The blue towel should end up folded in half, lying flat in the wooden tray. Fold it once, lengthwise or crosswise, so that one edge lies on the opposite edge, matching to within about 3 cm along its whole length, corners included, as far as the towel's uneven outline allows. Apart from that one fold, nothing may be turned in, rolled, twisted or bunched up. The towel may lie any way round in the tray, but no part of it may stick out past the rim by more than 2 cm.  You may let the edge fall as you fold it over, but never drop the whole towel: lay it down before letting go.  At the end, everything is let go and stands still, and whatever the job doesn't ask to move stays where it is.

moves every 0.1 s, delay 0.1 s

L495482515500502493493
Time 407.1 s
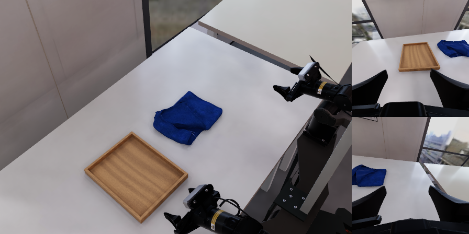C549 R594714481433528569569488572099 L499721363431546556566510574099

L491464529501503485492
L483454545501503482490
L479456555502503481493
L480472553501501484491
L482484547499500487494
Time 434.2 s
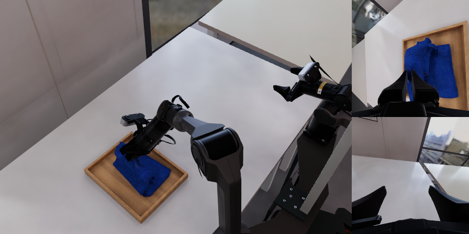C549 R594714481433528569569488572099 L461728404442580487558552562010

L491483504496501513500
L490488503492500515500
L490491502492499515500
L491488501495499512500
L491486501496499511500
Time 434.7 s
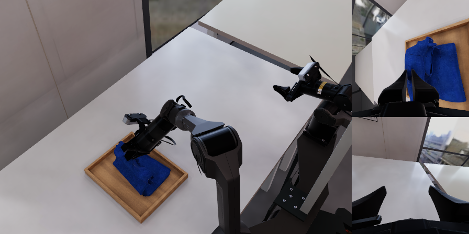C549 R594714481433528569569488572099 L460730404434573480553563556010

L491487501496499511500
L492488501495500511500
L492488502495500512500
L492488502495500512500
L492485502498499510500
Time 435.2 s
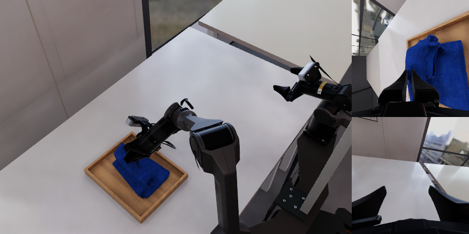C549 R594714481433528569569488572099 L460732404430566474549572550010

L493483502500499508500
L493481503502500507500
L493480503503500506500
L493480504503500506500
L493480504503500506500
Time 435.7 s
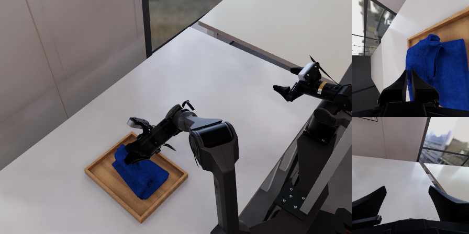C549 R594714481433528569569488572099 L459733403428563472547575547010

L494482504503500505500
L496485505503500504500
L498489504503500502500
L499494503
L500498501
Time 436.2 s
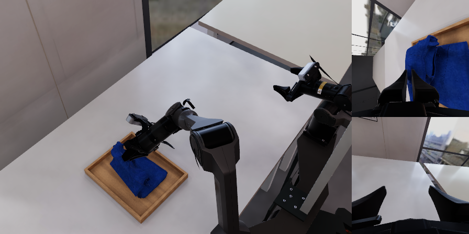C549 R594714481433528569569488572099 L458729404425560473543576549010

hold
hold
hold
L508503508500502500500
L516505516500503500500
L522508521501504499500
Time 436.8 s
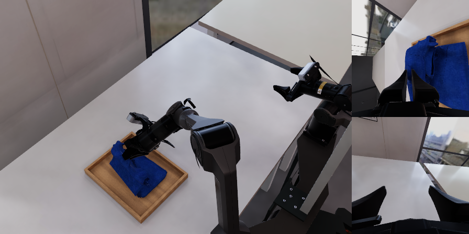C549 R594714481433528569569488572099 L459728405424560474544576549010

L523512522501504498500
L524517521500504497500
L524518520500504496500
L516515512500502497500
L514516510500502497500
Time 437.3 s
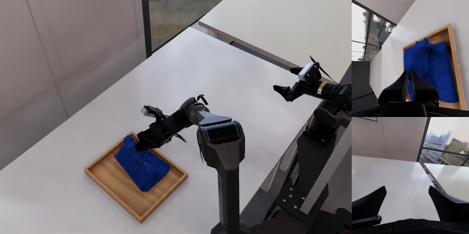C549 R594714481433528569569488572099 L468731415424562481548574547010

L513517511501502497500
L514518512501502496500
L511515510501501496500
L511517509501501496500
L510519508501501496500
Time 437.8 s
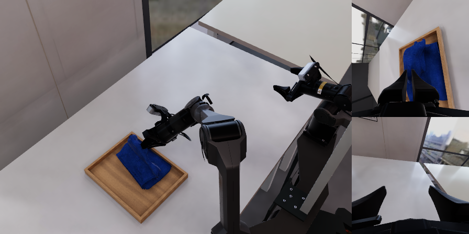C549 R594714481433528569569488572099 L471733418424563484550573547010

L510519508500501496500
L510519508501501496500
L509519508501501496500
L509520507501501496500
L508520506500501496500
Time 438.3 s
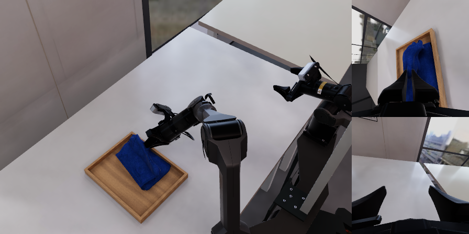C549 R594714481433528569569488572099 L474735421425564486552572547010

L506519504500501496500
L504517501499500496500
L503515499499500497500
L502513499
L502512499
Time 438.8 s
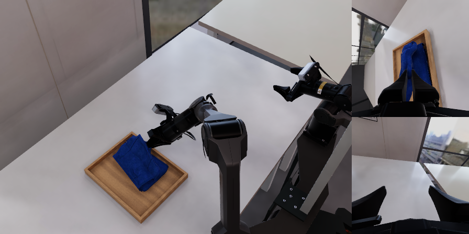C549 R594714481433528569569488572099 L476737422426566487554570547010

L501511498
L501509498
L501506498
L501503498
L500502498
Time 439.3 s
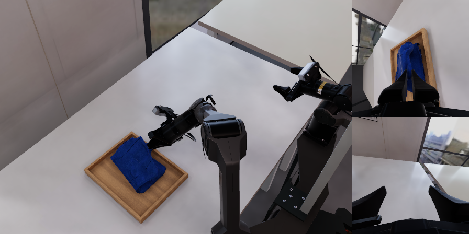C549 R594714481433528569569488572099 L476739423427567487555569546010

hold
hold
hold
hold
hold
L500509502501497498500
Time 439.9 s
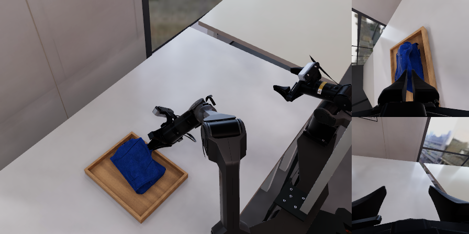C549 R594714481433528569569488572099 L476740422427567487555570546010

L501518504502494496500
L501515504502494496518
L500508504502496497518
L499502503502498499509
L499498504
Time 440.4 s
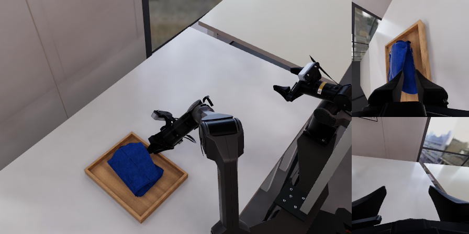C549 R594714481433528569569488572099 L477745422430570482555567549027

L499497504
L498497504
L507477506506501496507
L515458507510501492507
L522442508513501489509
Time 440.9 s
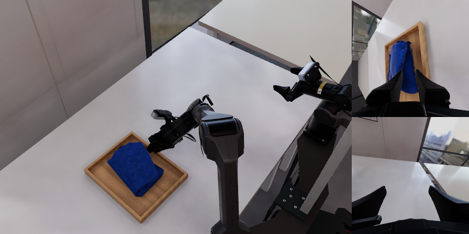C549 R594714481433528569569488572099 L478743423432572484556564552032

L524435508515501487506
L517456503509501491500
L510477500504501495500
L504493498
L502496498
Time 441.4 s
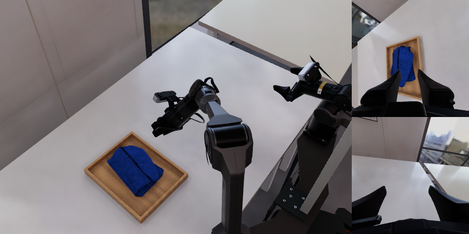C549 R594714481433528569569488572099 L484726426442581496563548560039

L501495498
L501495498
L501496498
L501497499
hold
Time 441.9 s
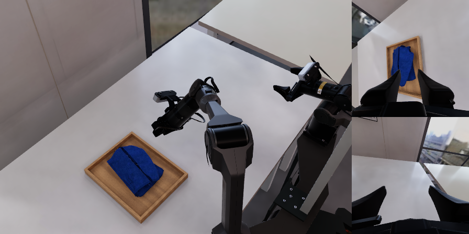C549 R594714481433528569569488572099 L484725426442581496564548560039

hold
hold
hold
hold
hold
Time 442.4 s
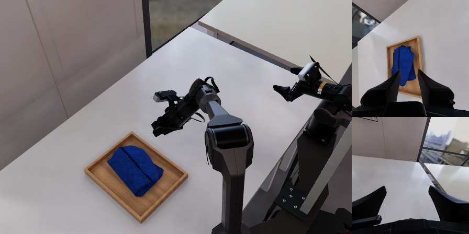C549 R594714481433528569569488572099 L484724425442581496564548560039

hold
hold
hold
hold
hold
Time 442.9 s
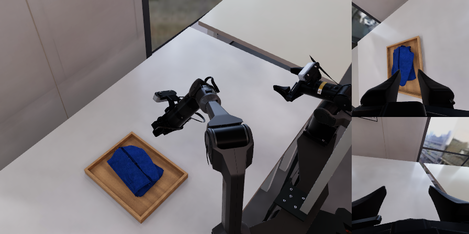C549 R594714481433528569569488572099 L484724425442581496564548560039

hold
hold
hold
hold
hold
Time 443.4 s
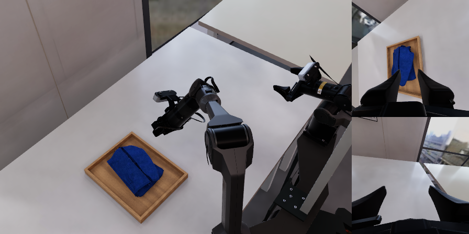C549 R594714481433528569569488572099 L484724425442581496564548560039

done
